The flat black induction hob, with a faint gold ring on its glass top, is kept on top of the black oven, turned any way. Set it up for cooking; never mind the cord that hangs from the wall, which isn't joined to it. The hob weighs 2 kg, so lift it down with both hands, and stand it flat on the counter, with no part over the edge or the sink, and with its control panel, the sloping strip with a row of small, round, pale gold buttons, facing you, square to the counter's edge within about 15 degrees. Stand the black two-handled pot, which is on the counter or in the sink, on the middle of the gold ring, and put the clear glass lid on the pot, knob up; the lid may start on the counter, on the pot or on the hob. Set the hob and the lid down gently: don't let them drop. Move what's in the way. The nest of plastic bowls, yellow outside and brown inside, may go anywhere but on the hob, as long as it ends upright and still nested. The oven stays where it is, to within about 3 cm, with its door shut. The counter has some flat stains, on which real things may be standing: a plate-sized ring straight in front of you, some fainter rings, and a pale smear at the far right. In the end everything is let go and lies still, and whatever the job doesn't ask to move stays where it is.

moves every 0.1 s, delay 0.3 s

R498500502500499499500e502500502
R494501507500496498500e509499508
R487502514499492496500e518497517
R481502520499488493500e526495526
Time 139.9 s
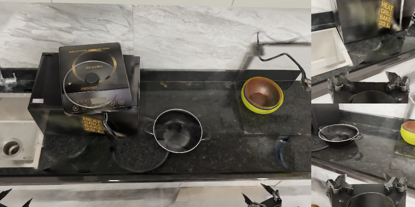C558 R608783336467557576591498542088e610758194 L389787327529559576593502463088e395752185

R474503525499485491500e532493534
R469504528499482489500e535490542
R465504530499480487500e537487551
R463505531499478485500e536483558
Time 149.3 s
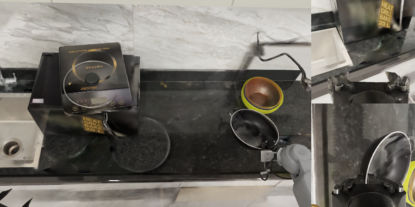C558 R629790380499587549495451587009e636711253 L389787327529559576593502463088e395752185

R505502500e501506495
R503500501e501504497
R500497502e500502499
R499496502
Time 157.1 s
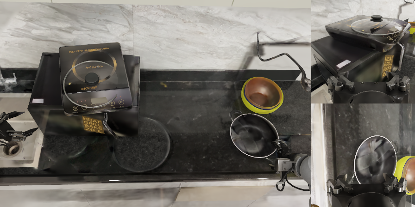C558 R631775369495585552498448585086e631702239 L403742391562547563570505428088e363733256

L548467531502509494500e517491550
L541473522502508495500e515493539
L531481515501506496500e513495528
L518489509500503497500e508497517
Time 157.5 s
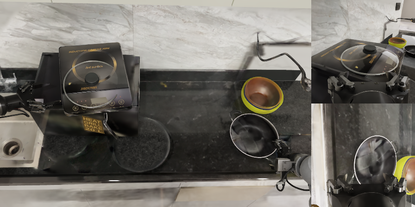C558 R631775369495585552498448585086e631702239 L426724408576538553556502417088e368728281

L507496503e503499507
hold
hold
hold
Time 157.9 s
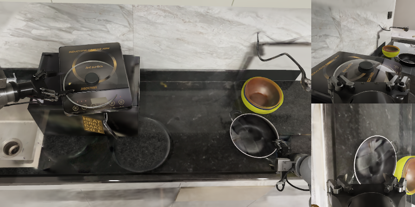C558 R631775369495585552498448585086e631702239 L433721412579535550553501415088e371726289

hold
L506502502500501500495
L510505505500501500495
L512507507
L510507510
L511507510
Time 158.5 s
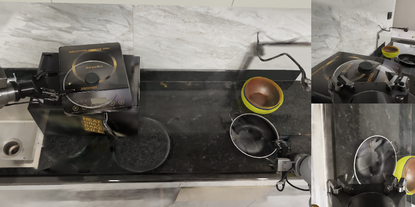C558 R631775369495585552498448585086e631702239 L435721412580535549552500415085e371726290

L511507509e503494503
L510507509e502492503
L510508509
L511508510
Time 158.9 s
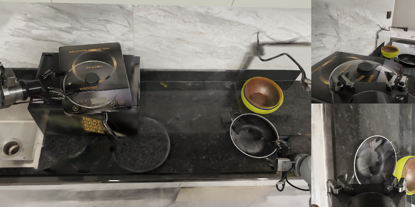C558 R631775369495585552498448585086e631702239 L440724416580534549552500415084e373726293

L511508509
L508507508
L508506508
L510506509
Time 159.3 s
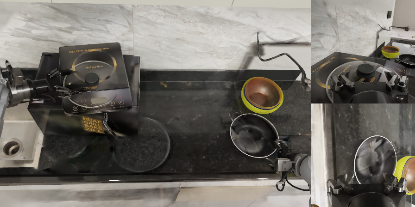C558 R631775369495585552498448585086e631702239 L444726418580534549552500415084e374725295

L511507510e504494505
L511507510e504492505
L506506508
L506505508
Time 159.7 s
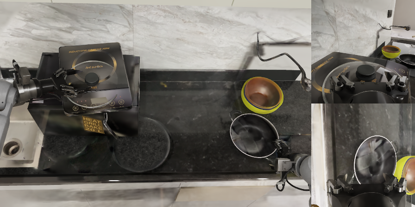C558 R631775369495585552498448585086e631702239 L449729421580534549552500414084e376725297

L508504509
L507505507
L502503505500499501460
L498501504501499501460
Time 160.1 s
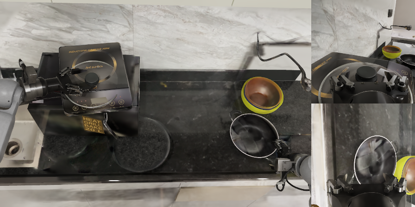C558 R631775369495585552498448585086e631702239 L452730423580535549552500414084e377724299

L498501503501499501461
L499501502500499500480
L499501501500499500482
L499501501500499500482
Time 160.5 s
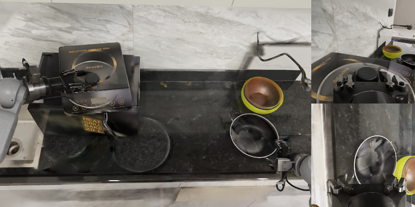C558 R631775369495585552498448585086e631702239 L453730424580535549552501415052e377724300

L499501501500499500482
L499495501
L499489501
L499483501
